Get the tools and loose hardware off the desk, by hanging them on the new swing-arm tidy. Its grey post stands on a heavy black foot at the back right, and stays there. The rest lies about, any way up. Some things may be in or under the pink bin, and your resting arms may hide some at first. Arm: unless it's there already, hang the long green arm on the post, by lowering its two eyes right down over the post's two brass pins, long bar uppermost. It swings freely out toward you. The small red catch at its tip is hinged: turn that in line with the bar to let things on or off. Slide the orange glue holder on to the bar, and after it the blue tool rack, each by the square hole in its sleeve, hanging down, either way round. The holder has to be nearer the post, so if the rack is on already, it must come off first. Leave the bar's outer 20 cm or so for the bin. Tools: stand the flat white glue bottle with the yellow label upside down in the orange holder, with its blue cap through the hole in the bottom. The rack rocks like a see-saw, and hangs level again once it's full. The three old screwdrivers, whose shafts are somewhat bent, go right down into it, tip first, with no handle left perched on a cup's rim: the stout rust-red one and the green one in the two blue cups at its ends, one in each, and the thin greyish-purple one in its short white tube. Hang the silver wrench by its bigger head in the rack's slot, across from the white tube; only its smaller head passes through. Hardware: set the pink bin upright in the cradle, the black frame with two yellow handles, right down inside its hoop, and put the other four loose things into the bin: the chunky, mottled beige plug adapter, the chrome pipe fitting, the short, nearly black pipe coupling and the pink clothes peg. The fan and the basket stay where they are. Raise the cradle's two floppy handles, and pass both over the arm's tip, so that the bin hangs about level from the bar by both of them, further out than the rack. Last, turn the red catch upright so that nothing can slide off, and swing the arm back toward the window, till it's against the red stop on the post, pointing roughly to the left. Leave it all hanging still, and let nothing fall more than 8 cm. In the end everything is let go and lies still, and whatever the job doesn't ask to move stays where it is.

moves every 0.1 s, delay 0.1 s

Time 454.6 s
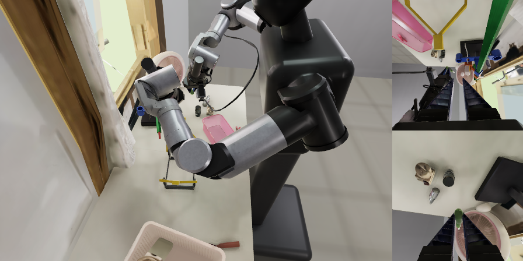C545 R495671494484593532404492474019e542580517 L479644438504576565400506500024e507609335

R490470480496507510490e499495500 L531515501504500492500
R490470480496508510490e498496499 L532516500503500492500
R490471478494508510490 L532514500504499493500
R489470479494508510490 L533513500505498493500
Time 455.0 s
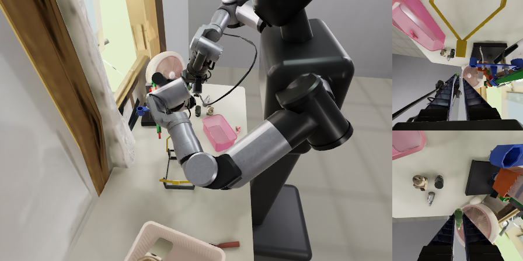C545 R492659486474592528403477488019e541578516 L492650439512571570401517500024e513616330

R488470480494508511490 L533511499505497492500
R488470479494508511490 L534510499505497492500
R488471479493508510490 L534508498506496491506e531525487
R487471479493508510490e493484494 L535507496507495490506e536526487
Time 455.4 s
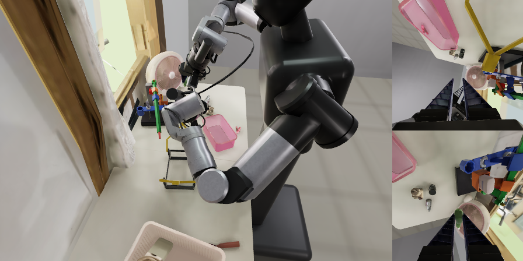C545 R488647478465590524407463504019e539574514 L506654438516564575404529496026e523624324

R487471480493508510490e493483493 L533504494509492490505
R487471479493507510490 L531502492509489490500
R486471479492508510490 L525503486508487490500
R486471479491508510490 L520502483507486491500
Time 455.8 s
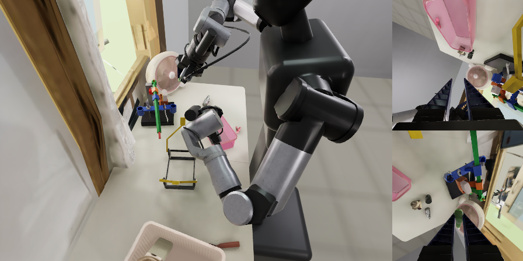C545 R483637471456588520414453518019e536570512 L517655436514553584410542488031e538632317

R485471480490509510490 L511504477505484492500
R484471481490509510490e495483493 L506504474504483493500
R483472480489509511490e496482493 L501508470503483493506
R483472482489509511490 L500509468502484494506
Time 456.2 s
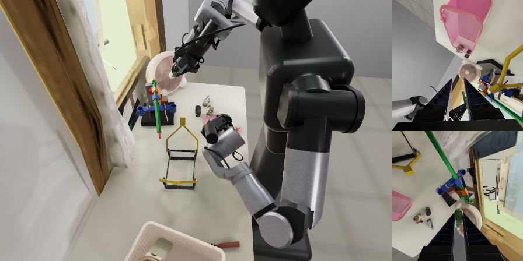C545 R477626462446583514425445537019e534566509 L521657426498545589420553472032e559632307

R483474482488509510490 L498512466500484495500e549487487
R481473480487509510490 L497512467498485496500e546487492
R481475481487509510490 L496512467498486496500
R481477482486509510490 L496512467498487497500
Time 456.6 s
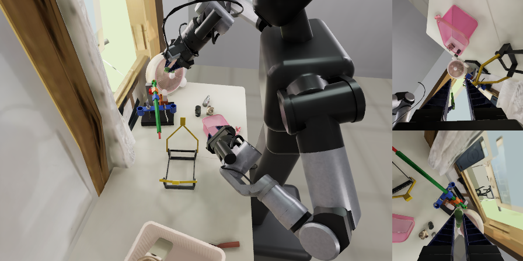C545 R469615454435576507441444559019e532562507 L520662411480547586434558453036e580625301

R482480484486508510490e500494498 L498514466497488497500
R482481485485508510490e500495499 L498513467497489497500
R482484488485508509490 L499514467496489497500
R482486489485507508490 L500514467495490498500e529485502
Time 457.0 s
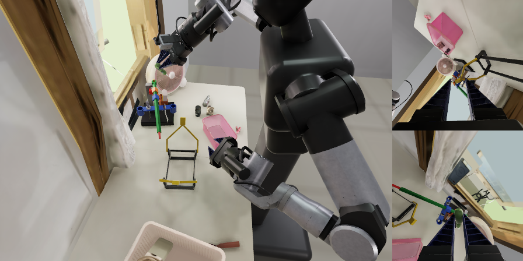C545 R462607448425566500457452577019e532562506 L519668397468551579445558440036e591617298

R483490490484507508490 L501513467494490498500e528485504
R483491491484507508490 L500513467495490497500
R484495493484506507490 L501512467495490497500
R483497493483505507490 L503514465494490498500e521483504
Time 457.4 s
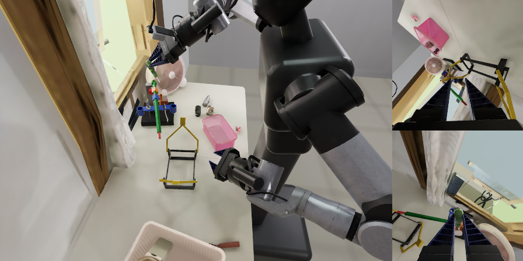C545 R455604444418556493470468590019e532566508 L519673384459559570456555429036e601610298

R484501497483505507490 L504513466494491498500
R484504499483506506490 L504512466494491497500
R486508500483505505490 L504512465493491498500
R486510501483504506490 L506512466493492498500
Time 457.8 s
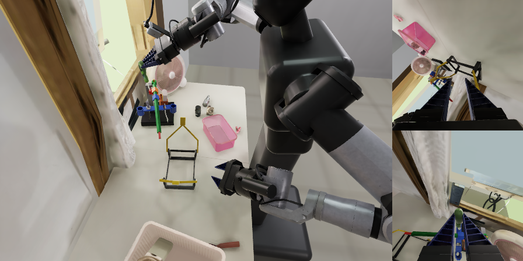C545 R448605442412545486479490597019e535574511 L521678370452565559468549419036e609604300

R485516506485503505490e511531509 L507511466493492497500
R484522508487502503490e511532507 L507511465492492497500e521491516
R484527511493502501490 L508510465492492498500e521492518
R486529513 L509509465492492498500
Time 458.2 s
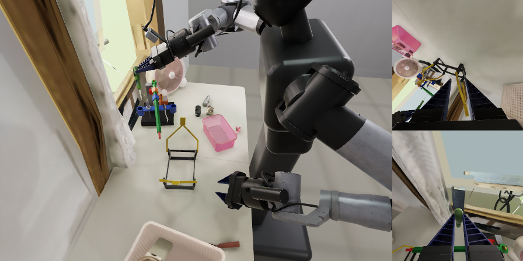C545 R442613445409537481482506598019e539584514 L523682356449573546479541411036e616599305

R488530514 L510509465492493497500
R489531515 L511508465492493497500
R494519509 L511507465490493497500e516494519
R498506503 L512507465490493497500e516497522
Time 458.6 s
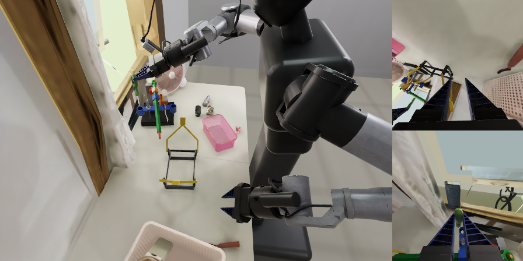C545 R438625450409538482483506598019e541589515 L528685342448580530489529405036e622595311

R499498499 L511504467490494497500
R499498499 L513504466489495496500
R499498500 L507501481494497498500
L506500483495497498500
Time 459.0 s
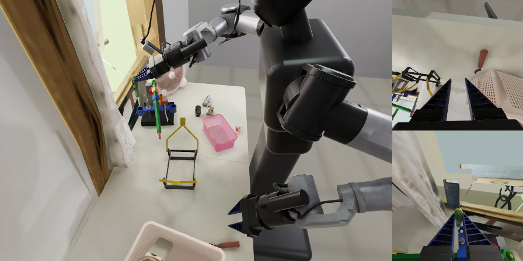C545 R438625450409538482482506598019e541589515 L532687330449585516497517402036e627594318

L508500480493496498500
L508500479493496498500
L505500489496498499500
L504499491496499499500
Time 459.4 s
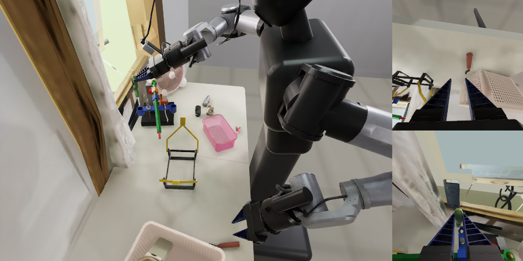C545 R438625450409538481482506598019e541589515 L534687324451587508502510400036e629593322

L505499490496498499500
L504499489497498499500
L504499491497498499500
L503499493497498499500e503503509
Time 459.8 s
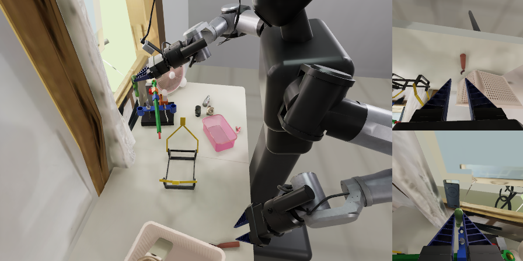C545 R438624450409538482482506598019e541589515 L536687319452588501504504400036e630593325

L503499494
L502499494498499499500
L503500493497499499500
L502500495
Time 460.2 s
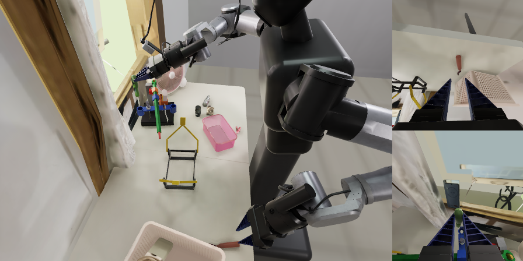C545 R438624450409538482482506598019e541589515 L537686317453588498506501400036e631593327

L501500497
L501500498
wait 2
R498507501502500499490
R496513503505500498490
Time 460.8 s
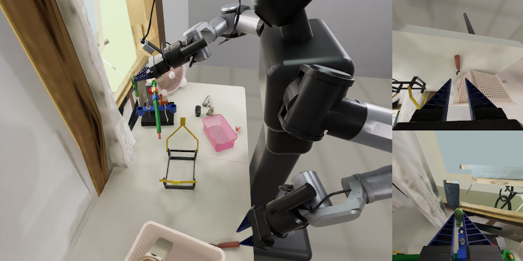C545 R437625451409538482483505598019e540590514 L538686317453588497506500400036e631593327

R498518501504500498490
R500517500
R501522499
R501526499
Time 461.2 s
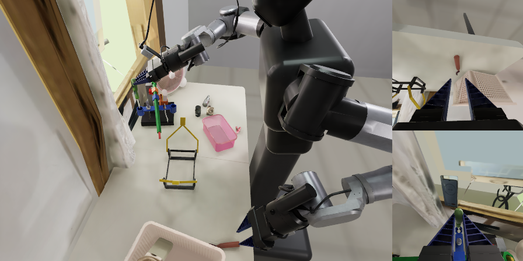C545 R436631451409539484483501599019e540593513 L538686317453588497506500400036e631593327

R502528500
R501528501
R501518500
R501516500499500498490
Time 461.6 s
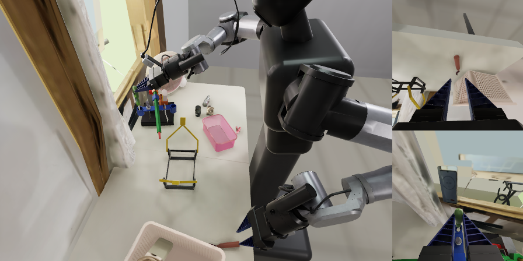C545 R436640452410540484483501599019e541597512 L538686317453588497506500400036e631593327

R499515499498500498490
R500518500499500497490
R500511500
R501510500e504510498
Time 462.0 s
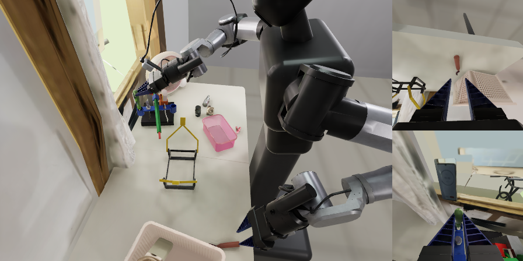C545 R435644452411541483483503599019e541600511 L538686317453588497506500400036e631593327

R502510499499500500490e505512498
R502510500
R502508500
R502508499
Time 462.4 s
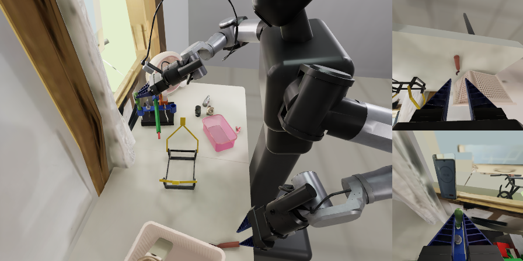C545 R436647452410541483483504599019e542603511 L538686317453588497506500400036e631593327

R502508499499500501490
R502508499
R502507499
R501503499
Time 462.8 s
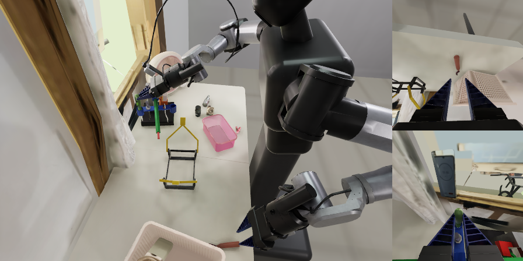C545 R436650452410540483483504598019e543605511 L538686317453588497506500400036e631593327

hold
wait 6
R500500499500500500514
R500500499500500500511
R500500500500500500509
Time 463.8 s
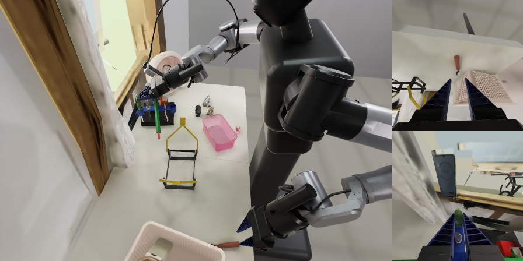C545 R436650452410540483483505598025e543605511 L538686317453588497506500400036e631593327

hold
hold
hold
R513494503 L498511500
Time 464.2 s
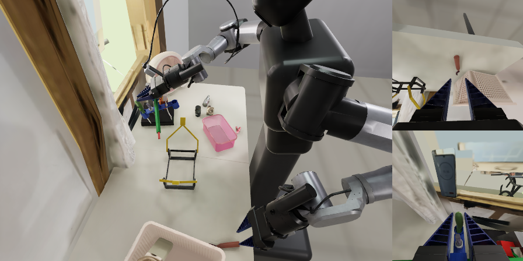C545 R436650452410540483483505598029e544604512 L538686317453588497506500400036e631595327

R526488506 L496521501
R530485508500500499500 L495526503
R528485509500501497500 L495526502
R524487517500503493500 L495526502
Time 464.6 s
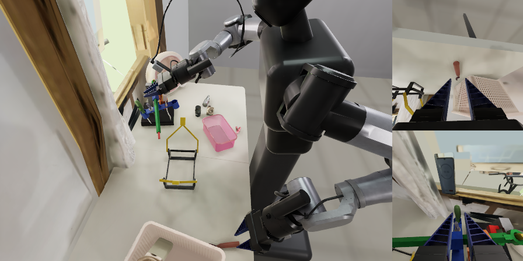C545 R447645456411542484485505599029e549599517 L537696316453588497506500400036e629601328

R521489523499505490500 L495526502
R519492526500507491500e510477511 L496518502
R521497525500507491500e511481509 L497510501
R524504524500506489500 L498503501501500500463e497501494
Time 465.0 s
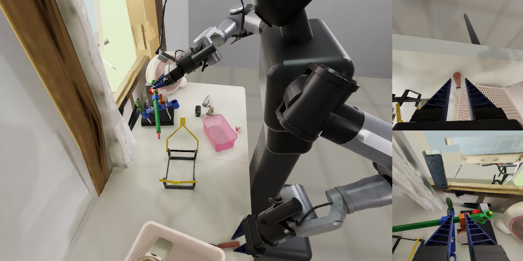C545 R455643465416553491494508600029e553590521 L535703317453588497506500400036e627606328

R523505525501506490500 L499501501501500500463e498498493
R524506522502506491500 L499500501500500500478
R526508521502506491500 L500500501500500500484
R515505511501503495500 L500500501500500500484
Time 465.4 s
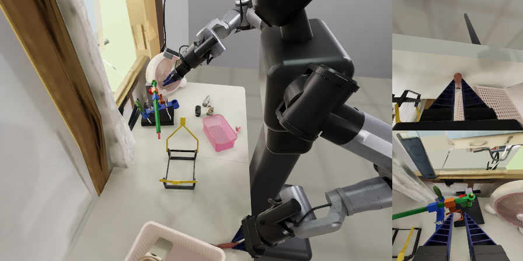C545 R465646475424565499505506600029e557583524 L535703316453588497507501400016e626607326

R513503511501502495500 L499500501500500500484
R518505513501503494500 L499500502
R516503514502504495500e507495502 Le499498495
R510503506501502496500e503500501 Le499497494
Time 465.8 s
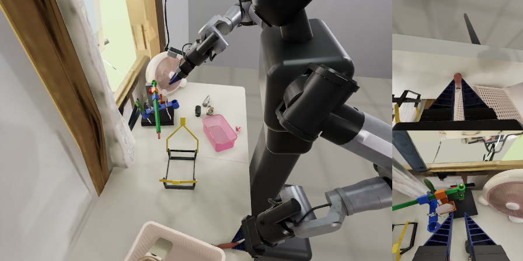C545 R471648481430571504510504599029e560579525 L535703316453588497507500400016e626607326

R508501504501501497500
R510501506501502497500
R510500506501502498500
R508500505501501498500
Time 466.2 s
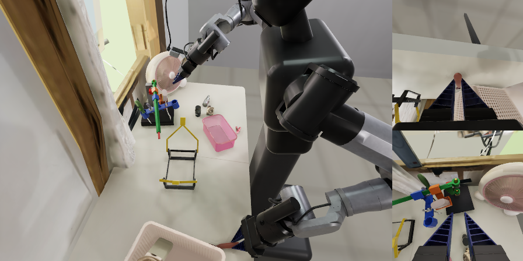C545 R475648484433574507514502599029e562578526 L535703317453588497507500400016e626606325

R507501504
R506500504501501498500
R506500503
R505499503501500498500
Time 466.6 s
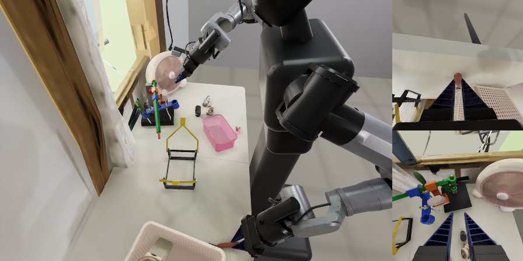C545 R478648485435576509515501599029e563576526 L535703317453588497507500400016e626606325

R505500502
R502500501
hold
hold
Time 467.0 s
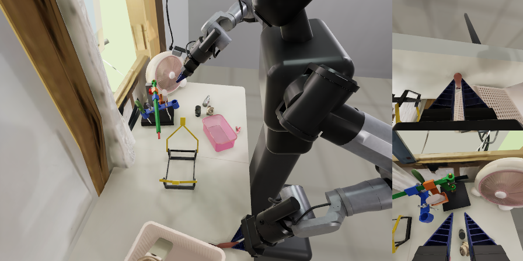C545 R479648486436577509515500599029e563575526 L535703317453588497507501400016e626605324

hold
L500486500
L499472500501501500490
L487467498501506502490
L478471498501509502490
L473473500502511502490e484488465
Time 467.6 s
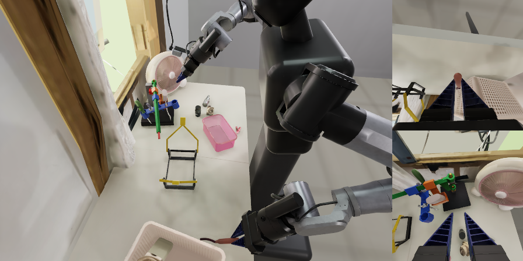C545 R479648486436577509515500599029e563575526 L533694317453588502502503400016e625599318

L471473501502512503490
L471473501502513504490
L472474503503513503490
L473474503502513503490
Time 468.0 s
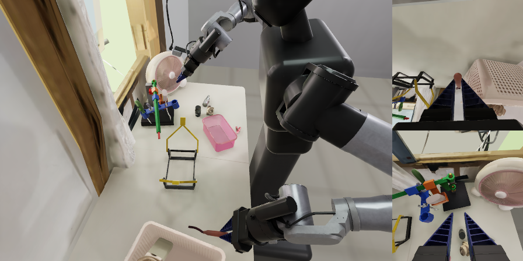C545 R479648486436577509515500599029e563575526 L520682320452586517481508402016e615591302

L473475502502513504490e473480473
L474475504502512504490e474481478
L473474504502512505490
L474474507502514506490
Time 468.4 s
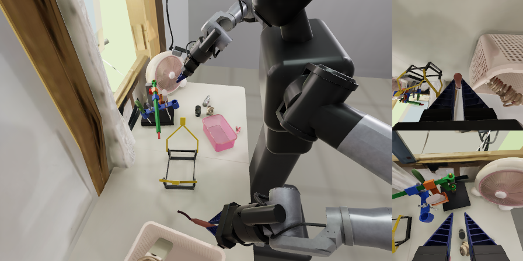C545 R479648486436577509515500599029e563575526 L510671323452583530462511408016e604584291

L475476505501513506490
L475475508502513506490e487507494
L474473510502513507490e488514495
L474473511503513508490
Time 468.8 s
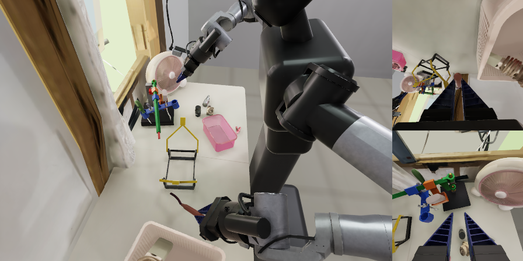C545 R479648486436577509515500599029e563575526 L501662328454578542443511418016e596583287

L476473513503514508490
L476473514502514510490
L477473515502513511490
L479474517502513511490
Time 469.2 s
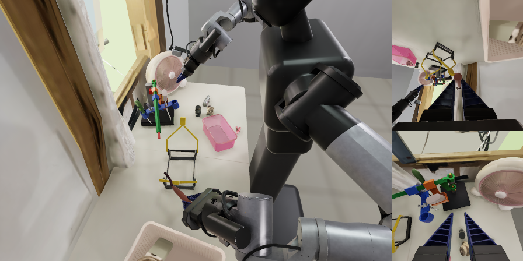C545 R479648486436577509515500599029e563575526 L494652334455571554428507431016e590588285

L480474519501514511490
L482474521502514512490
L483474521502515512490
L485476522502514513490
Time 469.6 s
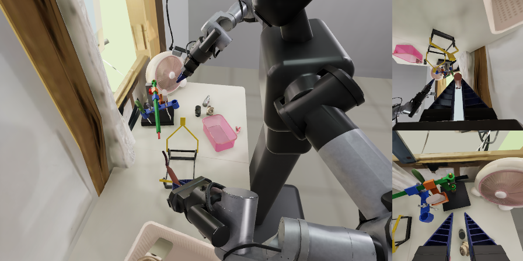C545 R479648486436577509515500599029e563575526 L487641343458561567413494450016e582593284

L486476522501513514490
L489477523501513514490
L489478524501513515490
L491479524501512515490
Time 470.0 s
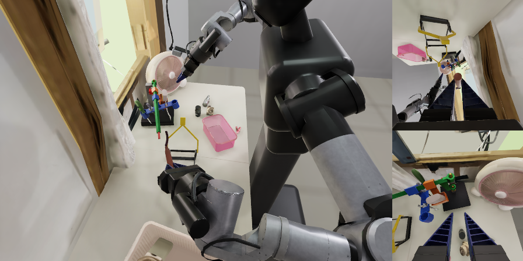C545 R479648486436577509515500599029e563575526 L482632353460552576408475469016e574598284

L492480524501512515490
L494481525500512515490
L495481525500511515490
L496482525500511516490e485517507
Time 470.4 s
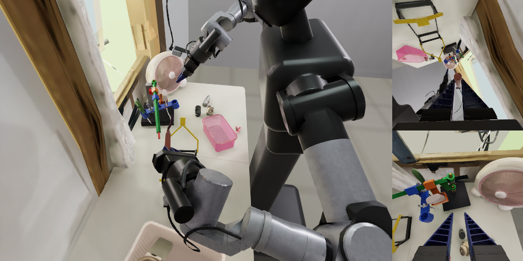C545 R479648486436577509515500599029e563575526 L480625363464544582412456485016e567603285

L498484525499511517490e485518508
L499484525499510517490
L500485525499510517490
L500486525499510517490
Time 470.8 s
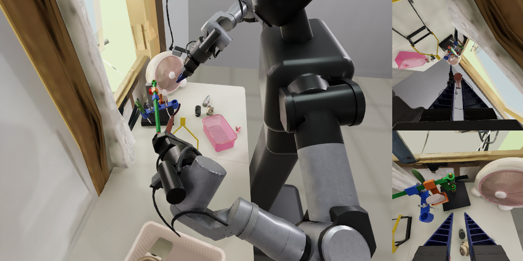C545 R479648486436577509515500599029e563575526 L480620374467538587424436499016e561609288

L501487525499510517490
L501488524498509517490
L502489524498509517490
L502489524498509518490
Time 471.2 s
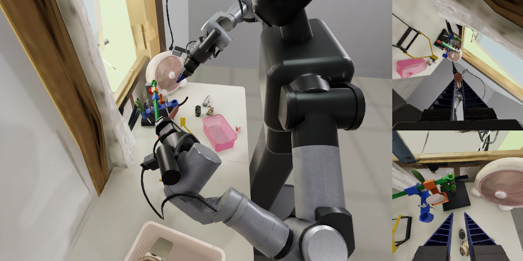C545 R479648486436577509515500599029e563575526 L481616383471533590442419511016e555612291

L502490523498508518490
L503490523497508517490
L504491523497508517490
L503491523497508518490e485509511
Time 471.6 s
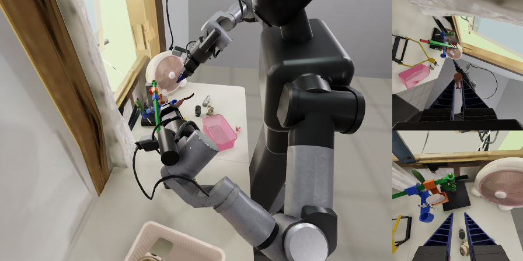C545 R479648486436577509515500599029e563575526 L482613393474531592466408521016e549615294

L503492522497508518490
L504492522497508518490
L504494522496508517490
L503494521496507517490
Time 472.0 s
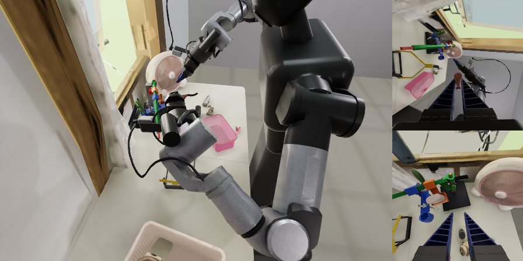C545 R479648486436577509515500599029e563575526 L484612400477530593490405529016e544617298

L503494521496507518490
L503494521496508518490
L503494521496507518490
L502495520495507518490
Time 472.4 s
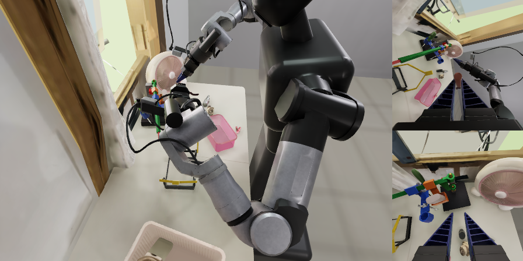C545 R479648486436577509515500599029e563575526 L485611409479532592521409536016e537617301

L503495521495507517490
L502495520495507517490
L503496520494507518490
L502496519494507518490
